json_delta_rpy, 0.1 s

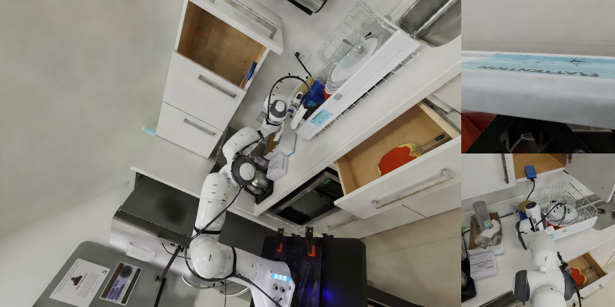R 787 -170 33, 0 -24 -97, -18 96 -23, 52. Camera -12 -768 574, 50 85 -16, 30 -35 -89

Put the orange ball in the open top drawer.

{"arm": {"rotation": {"roll": 0.0, "pitch": -0.2, "yaw": 0.0}, "grip": 0.44}}
